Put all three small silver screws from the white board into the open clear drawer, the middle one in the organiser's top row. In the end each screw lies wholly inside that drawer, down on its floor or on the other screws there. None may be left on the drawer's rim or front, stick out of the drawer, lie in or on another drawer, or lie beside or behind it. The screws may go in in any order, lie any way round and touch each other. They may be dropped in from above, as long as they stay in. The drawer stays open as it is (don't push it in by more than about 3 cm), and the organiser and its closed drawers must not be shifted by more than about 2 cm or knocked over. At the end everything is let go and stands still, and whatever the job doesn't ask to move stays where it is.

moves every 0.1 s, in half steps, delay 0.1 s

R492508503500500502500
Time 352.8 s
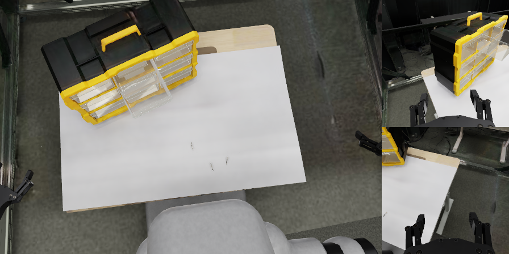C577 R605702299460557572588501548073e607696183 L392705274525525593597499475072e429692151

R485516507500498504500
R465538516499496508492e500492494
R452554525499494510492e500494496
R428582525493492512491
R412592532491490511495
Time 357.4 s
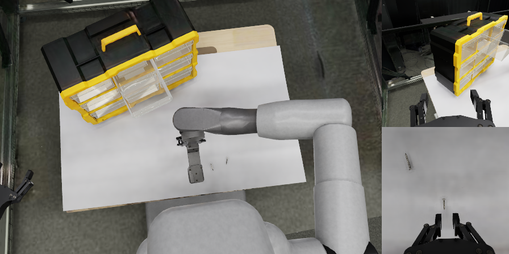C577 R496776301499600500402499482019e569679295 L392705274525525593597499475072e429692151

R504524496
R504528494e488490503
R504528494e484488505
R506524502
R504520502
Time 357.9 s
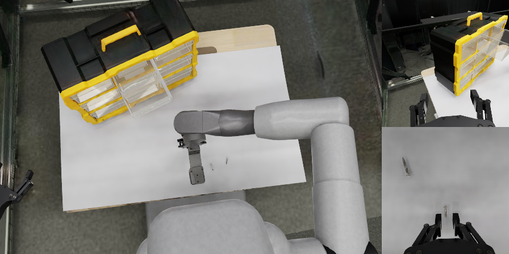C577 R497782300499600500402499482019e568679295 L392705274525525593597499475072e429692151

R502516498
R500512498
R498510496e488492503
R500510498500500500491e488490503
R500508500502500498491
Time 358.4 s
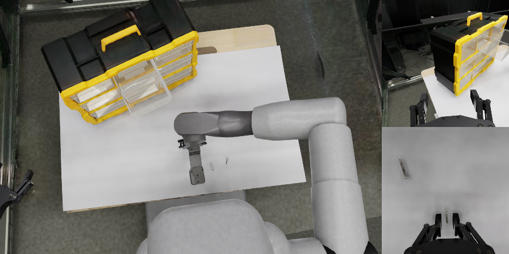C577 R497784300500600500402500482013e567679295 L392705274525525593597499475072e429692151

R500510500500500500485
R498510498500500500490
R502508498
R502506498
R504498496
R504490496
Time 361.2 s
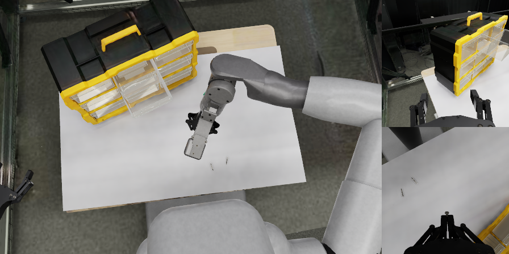C577 R500734302475593474410487541002e590655293 L392705274525525593597499475072e429692151

R499424538477548516499e537474481
R497426546477548512498
R491426547475548514498
R480426551475546514498
R476430556475546514498
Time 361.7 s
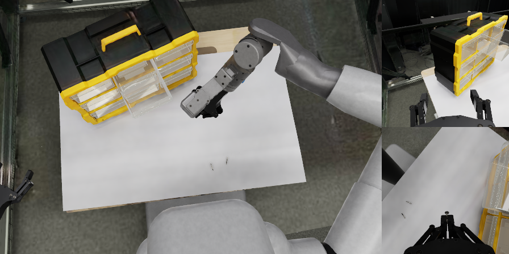C577 R497713313448579469441492580002e595652290 L392705274525525593597499475072e429692151

R452436559477544514498
R433444563477544514498
R411472544485526509498
R398500527494512504499
R406516503
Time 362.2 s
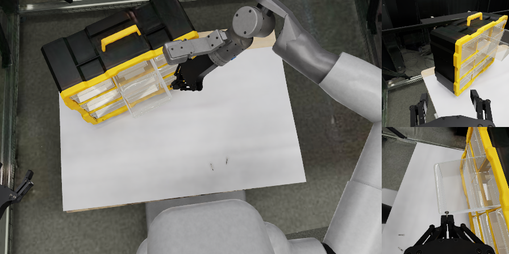C577 R477705324434571475463500593002e588654293 L392705274525525593597499475072e429692151

R426522495
R454520493
R472514492
R488506497
R494502498
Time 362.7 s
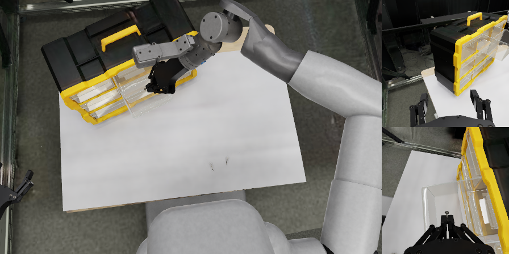C577 R468708322434571474463500593002e579656296 L392705274525525593597499475072e429692151

hold
hold
R500498500500500500517
R500498500500500500517
R500500500500500500513
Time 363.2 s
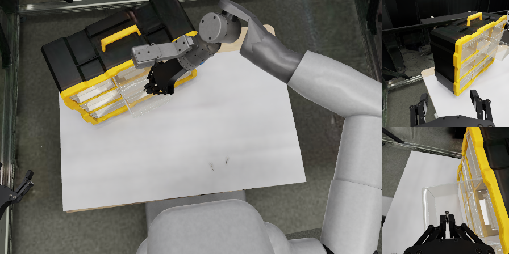C577 R468708322434571474464500593016e579656296 L392705274525525593597499475072e429692151

hold
hold
hold
hold
R507494509
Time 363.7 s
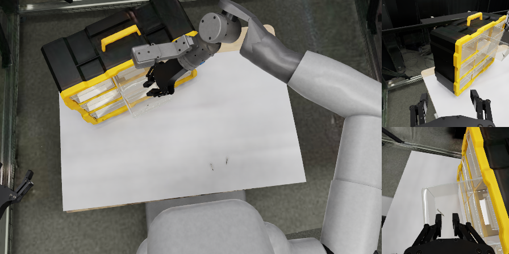C577 R468708322435571474463500593018e580655296 L392705274525525593597499475072e429692151

R515488515
R546482523
R572478529
R604500503504496498500
R620522470506490496500
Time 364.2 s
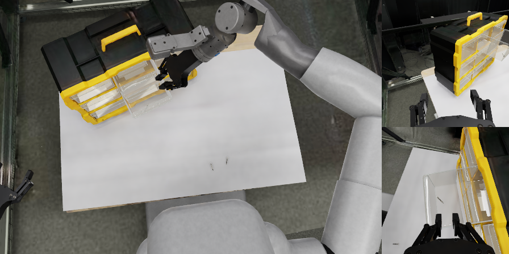C577 R481705326435571474462499592018e587654294 L392705274525525593597499475072e429692151

R618548444511478491500
R603562431515468485500
R586572424517460481500
R577576425519458481500
R567580429521456481500
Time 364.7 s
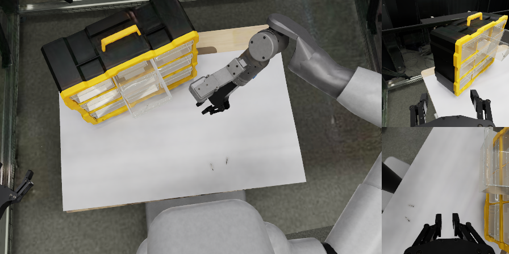C577 R506722309453583469436492577018e602654287 L392705274525525593597499475072e429692151

R563582432521456481500
R555588436519456481500
R551592437519456481500
R546604439519456481500
R540610443517456481500
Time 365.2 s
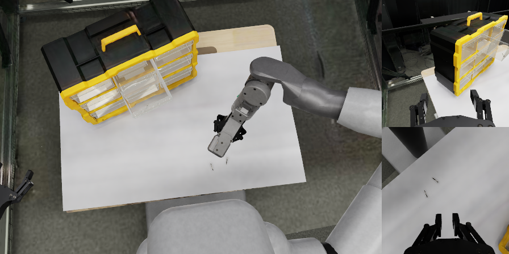C577 R520745295480595476410493544018e603656286 L392705274525525593597499475072e429692151

R534614450515462483500
R527612460513468487500
R518596471507480490500
R512582479503488492500
R507556490500494496500
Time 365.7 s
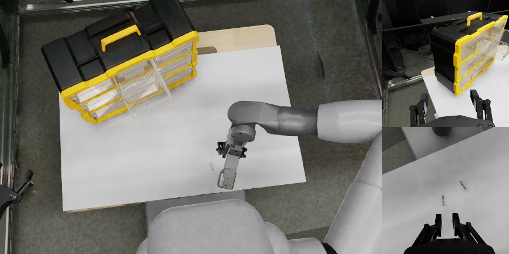C577 R526771288496599484402499520018e597663290 L392705274525525593597499475072e429692151

R505538492
R504518498
R504506498
hold
hold
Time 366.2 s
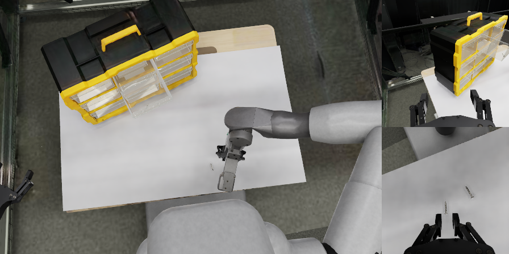C577 R526775287496598483402500519018e595666290 L392705274525525593597499475072e429692151

R502510500
R502518498
R500526494
R501528492
R501528492
R500526494
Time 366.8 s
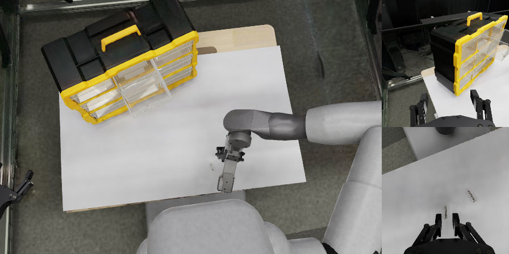C577 R526780287496599483402499519018e593668291 L392705274525525593597499475072e429692151

R500520496
R502516496
R502512496
R502510496
R500510498500500500491
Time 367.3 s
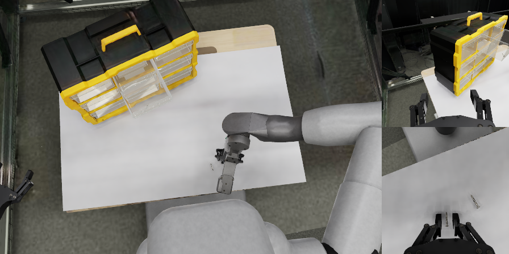C577 R526784286496598483402500519018e592670291 L392705274525525593597499475072e429692151

R500510498500500500491
R500510498500500500485
R500510498500500500491
R504508498e502512496
R504506498
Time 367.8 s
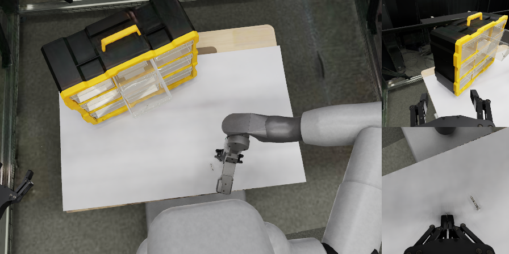C577 R525784286496599483402499519002e592671291 L392705274525525593597499475072e429692151

R504498500
R506490500
R506472504
R501456510
R501448512
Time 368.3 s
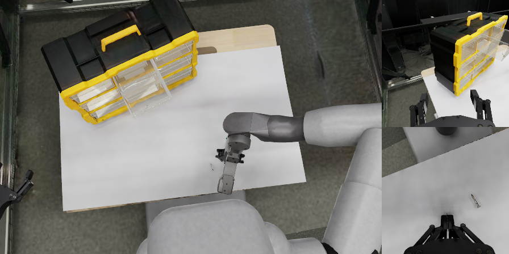C577 R526780287496598483402500519002e594669290 L392705274525525593597499475072e429692151

R501446512
R501458510
R499470508
R502484504
R500494502
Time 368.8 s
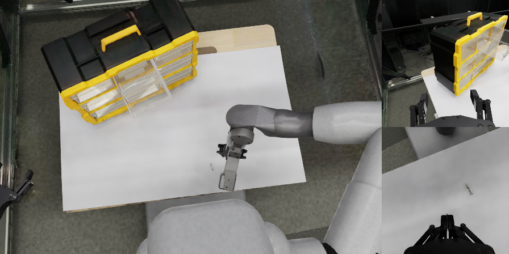C577 R526771288496599483402499519002e597664289 L392705274525525593597499475072e429692151

hold
hold
R500484502498504500499
R500470502
R491440515498514504499
R484416521493522508499
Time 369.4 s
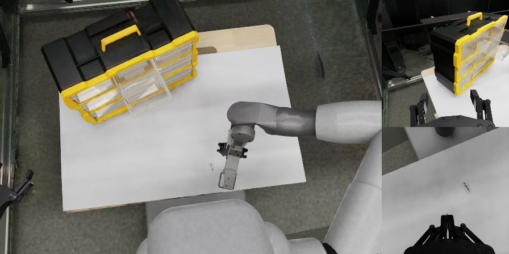C577 R525763289493598480404499526002e599661288 L392705274525525593597499475072e429692151

R475398540491530511499
R468392550489536511499
R462396561489542513499
R459402563489544513499
R459408565487544513499
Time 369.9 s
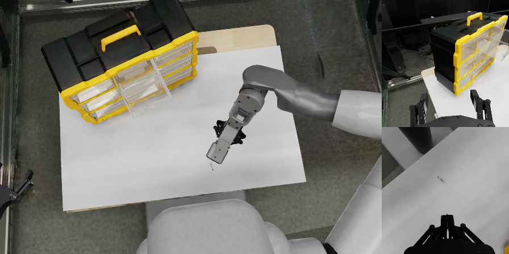C577 R516737300475593473419495559002e602655286 L392705274525525593597499475072e429692151

R455412565487544513499
R451416567487544513499e485474507
R445416566487542513499e479474511
R439420572487540511499
R429420569487538513499
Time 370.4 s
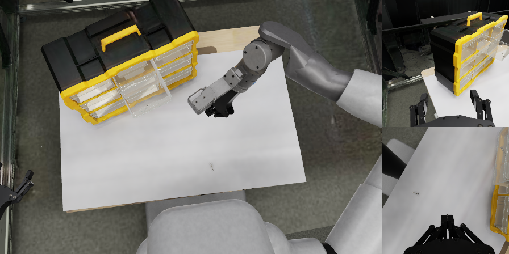C577 R504718315456586474445497584002e598651288 L392705274525525593597499475072e429692151

R413428562489534511499
R402436559491530509499
R391460534496514506499
R389480516
R406502493
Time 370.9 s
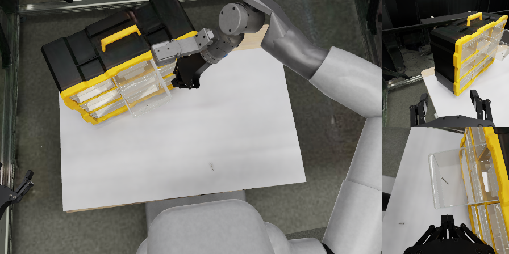C577 R479705326446581478463500593002e584649294 L392705274525525593597499475072e429692151

R427514483
R457516485
R473512486
R488506495
R494502496
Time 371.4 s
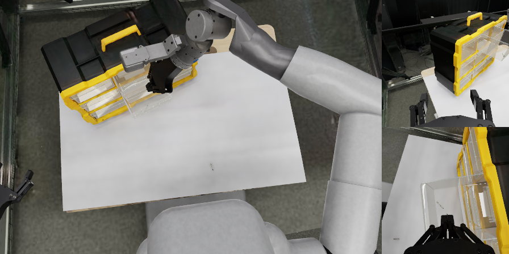C577 R468708323446581478463500593002e574651297 L392705274525525593597499475072e429692151

hold
hold
R498500500500500500517
R498500500500500500517
R500500500500500500513
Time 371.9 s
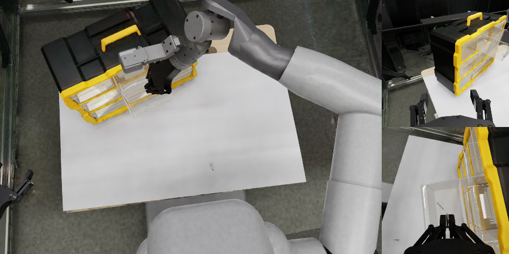C577 R468708322446581478463500593016e573651297 L392705274525525593597499475072e429692151

hold
hold
hold
hold
R510496507
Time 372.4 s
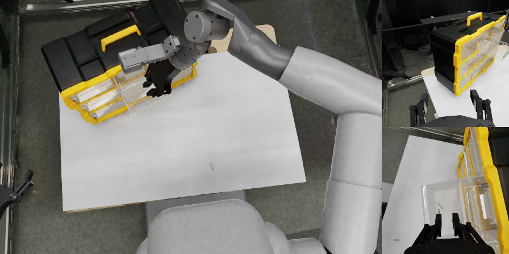C577 R468708322446581478463500593018e574650297 L392705274525525593597499475072e429692151

R519492511
R547486519
R571484523
R598500507504496498500
R613518484506488496500
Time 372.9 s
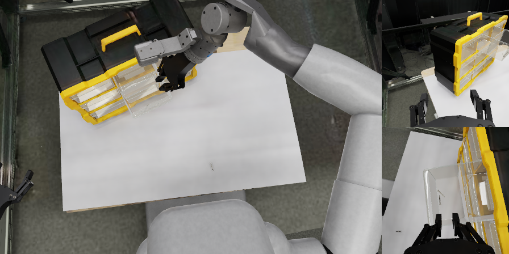C577 R484707324446581478460499592018e584650294 L392705274525525593597499475072e429692151

R601540457513472493500
R582554442517460491500
R561562434519454491500
R551562437519454491500
R539562437519452489500
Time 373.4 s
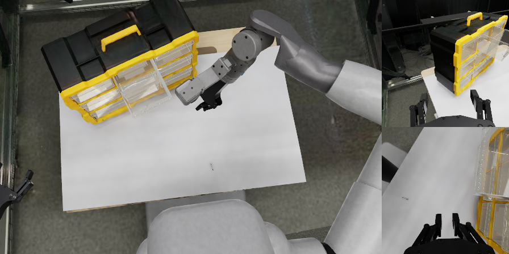C577 R501719312460588475432489573018e595649290 L392705274525525593597499475072e429692151

R532564440519452489500e498484498
R528564444519450489500e492482501
R528562448521450487500
R522564445521450489500
R520564445521450489500
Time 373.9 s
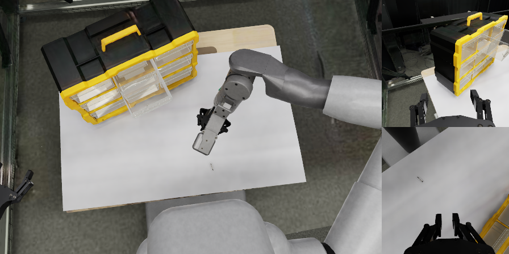C577 R508737298481596481405487529018e593648291 L392705274525525593597499475072e429692151

R520570445519450489500
R520574445519448489500
R518580445517450489500
R516586445517452489500
R515590453515456491500
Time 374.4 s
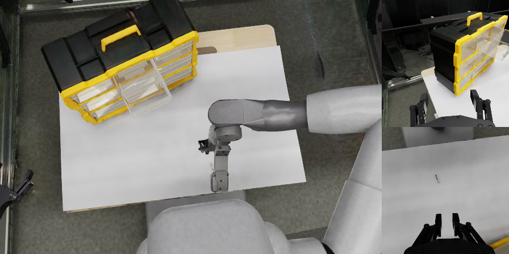C577 R512755288494600493401493487018e586651294 L392705274525525593597499475072e429692151

R515592457513460491500
R512582471509474493500
R508574476504484494500
R505552490502494496500e490544501
R505534492e500536498
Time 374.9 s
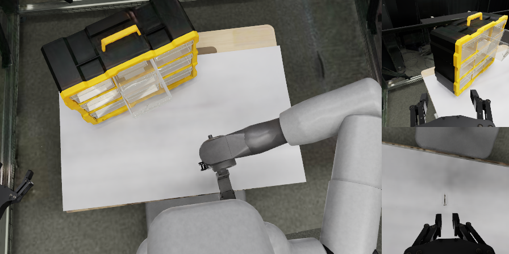C577 R514774282500600501406500466018e577660297 L392705274525525593597499475072e429692151

R502516496
R502504500
hold
hold
R502508502
R502516502
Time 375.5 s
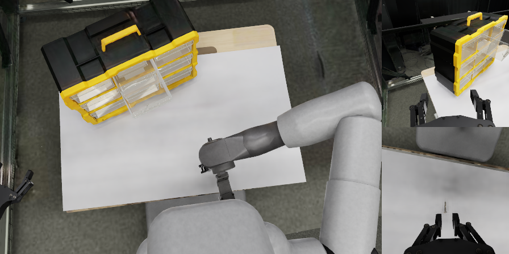C577 R514775282500600500406500466018e577663297 L392705274525525593597499475072e429692151

R504526498
R504530498
R504528498
R502526498e504526496
R502520498e506526496
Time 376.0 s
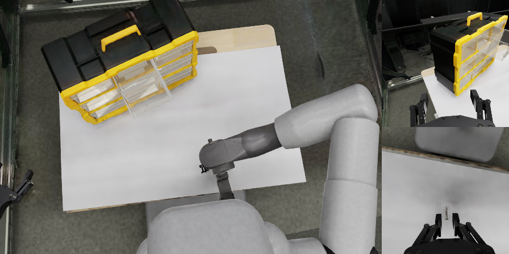C577 R514782282500600501406500466018e576667296 L392705274525525593597499475072e429692151

R502516496
R502512500
R500510500
R500508500500498500491
R500508500500498500491
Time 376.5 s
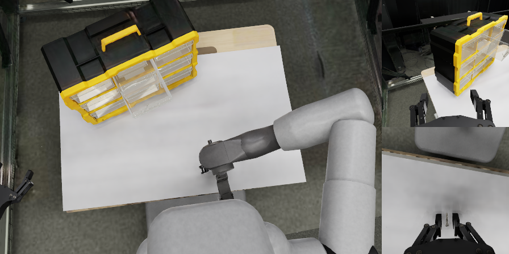C577 R514784282500600500406500466012e577670296 L392705274525525593597499475072e429692151

R502510500500500500485
R502508498500500500490
R502506498
R502506498e504510496
R502496498
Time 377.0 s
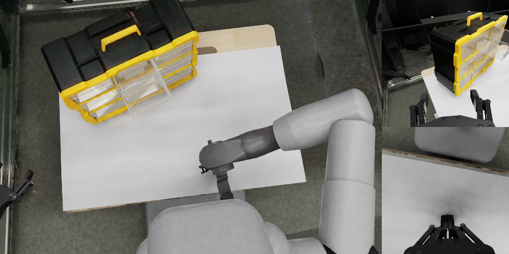C577 R514785282499600501406500466002e577670296 L392705274525525593597499475072e429692151

R504488496
R502470498
R500456504
R500448506
R500446504
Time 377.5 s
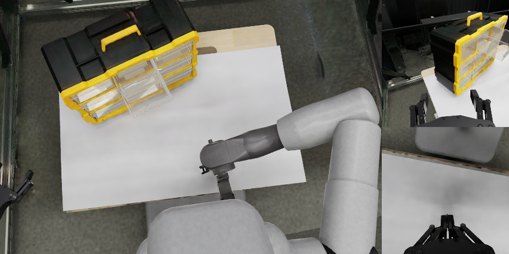C577 R514778281500600500406500466002e579668296 L392705274525525593597499475072e429692151

R500458504
R500472504
R502486502
R500494502
hold
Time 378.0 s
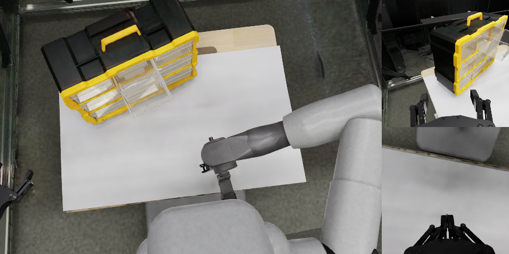C577 R514772281500600500406500466002e582663296 L392705274525525593597499475072e429692151

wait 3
R500486502498504500499
R500472502496506502499
R499440512494518504499
R499416518490528505499
R491404537487540509499
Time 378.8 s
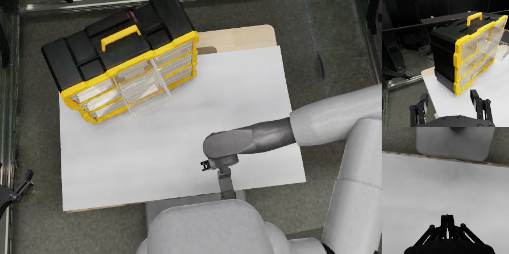C577 R514761282498600494402497478002e586659294 L392705274525525593597499475072e429692151

R489402547483546511499
R486408557483550511499
R484414561483552511499
R482422561481552511499e521468485
R480426563481552511499e515468489
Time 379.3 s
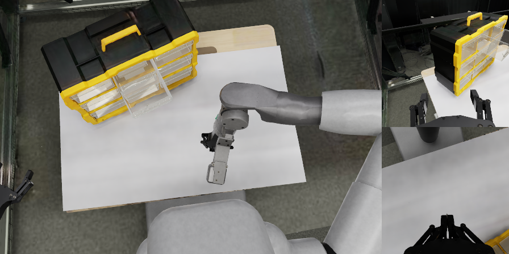C577 R510738292483596478404488524002e596652290 L392705274525525593597499475072e429692151

R479430567483552509499
R477432565481552509499
R471434564479552511499
R469436566481552511499
R461436567481550509499e486484505
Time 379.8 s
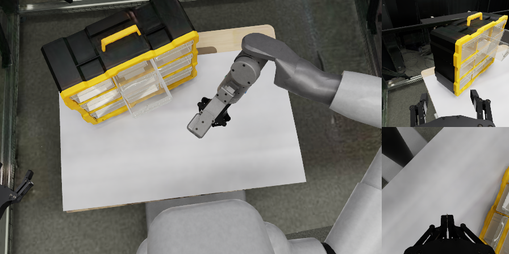C577 R503721308463589474427490568002e596648289 L392705274525525593597499475072e429692151

R453436567479550509499e477482508
R435440568483548509499
R421444567483546509499
R402462547488530505499
R394484531494518504499
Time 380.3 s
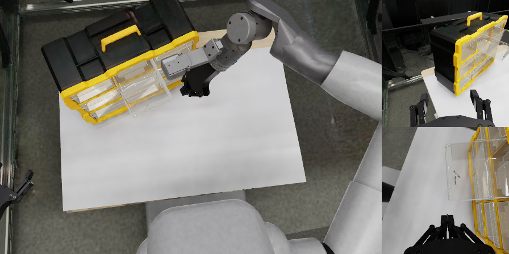C577 R486706323447582478460499592002e588646292 L392705274525525593597499475072e429692151

R403504505498508502499
R424516495
R451518491
R470514492
R488508497
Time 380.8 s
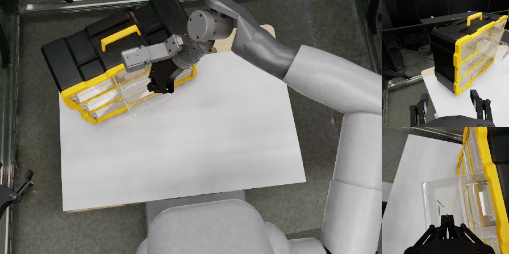C577 R468708323445581479463499593002e574648297 L392705274525525593597499475072e429692151

R496504498
hold
hold
R498502502500500500517
R498502502500500500517
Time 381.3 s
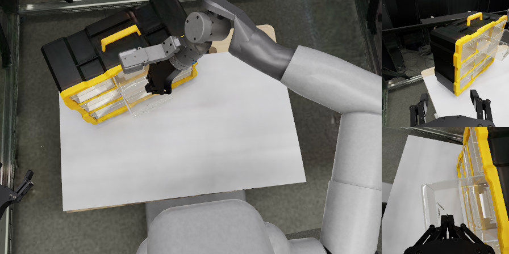C577 R468708323445581479463499593005e574648297 L392705274525525593597499475072e429692151

R500502500500500500513
hold
hold
hold
hold
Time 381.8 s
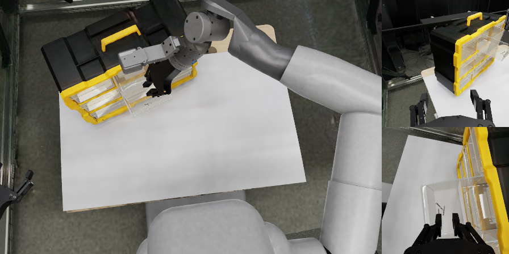C577 R468708322445581479463499593018e574648297 L392705274525525593597499475072e429692151

R506490502500500500514
R510478505500500500514
R525448512500500500522
R537428517500500500515
R544418525502502502522
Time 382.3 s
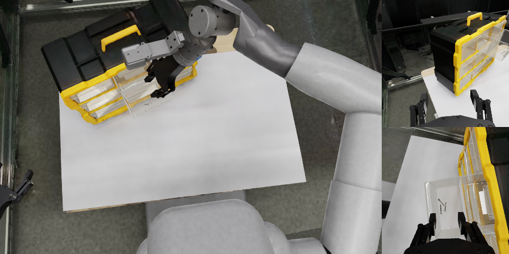C577 R473700324446581478463500593044e576645296 L392705274525525593597499475072e429692151

R546420523502502502515
R535440518502500500522
R521460514502500500515
R510484507500500500509
R506494504e500486496
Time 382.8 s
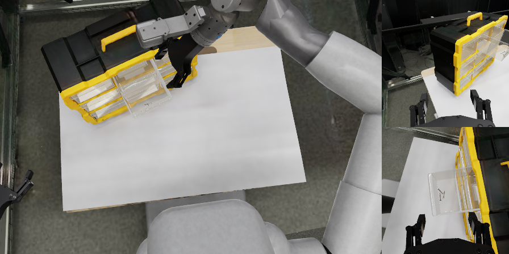C577 R480688327445581478463500593072e580638293 L392705274525525593597499475072e429692151

Re498488496
hold
hold
hold
hold
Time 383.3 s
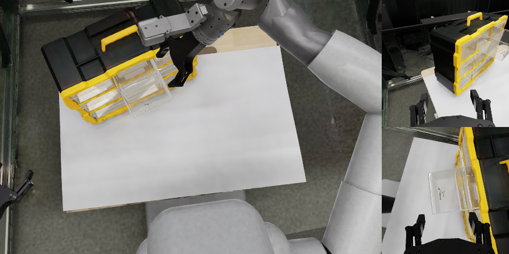C577 R480687327445581478463500593072e580637293 L392705274525525593597499475072e429692151

hold
hold
hold
hold
hold
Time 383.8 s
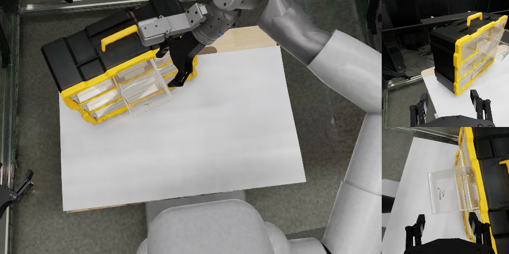C577 R480687327445581478463500593072e580637293 L392705274525525593597499475072e429692151

hold
hold
hold
hold
